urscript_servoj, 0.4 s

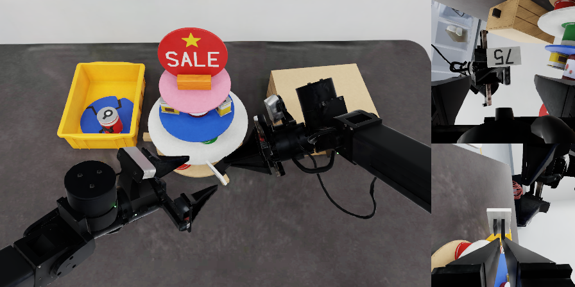R joints 20 95 65 -25 -66 46, 290 -27 198, -12 94 -32, 13 34 93, 4. L joints -39 63 33 14 17 -9, 255 30 214, 52 -81 -27, 78 58 -23, 80. Camera 6 -3 734, 51 0 -86, -1 -100 -1
servoj([0.3545, 1.6609, 1.1413, -0.4282, -1.1603, 0.7985]) # right
rq_move(244) # right
servoj([-0.6823, 1.0918, 0.5707, 0.2463, 0.2980, -0.1514]) # left
rq_move(22) # left

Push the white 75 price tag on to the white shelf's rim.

servoj([0.3606, 1.6627, 1.1495, -0.3768, -1.2039, 0.8133]) # right
rq_move(255) # right
servoj([-0.6912, 1.1087, 0.5813, 0.2665, 0.2888, -0.1558]) # left
rq_move(25) # left
